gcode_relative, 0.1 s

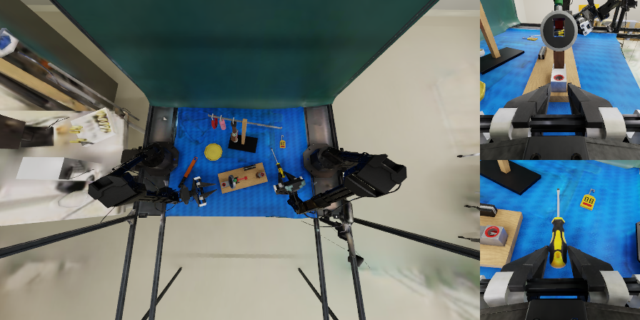R -83 -229 53, 83 21 -51, 32 -94 14, 28. L -160 143 60, 27 -96 -10, -96 -28 0, 20. Camera -158 7 802, 20 0 -98, 1 -100 0

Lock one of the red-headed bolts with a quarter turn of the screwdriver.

T1 G91 G1 X-2.3 Y4.3 Z11.0 A-5.5 B0.5 C3.7 S14.2
T2 G91 G1 X0.0 Y0.0 Z0.0 A0.0 B0.0 C0.0 S19.2
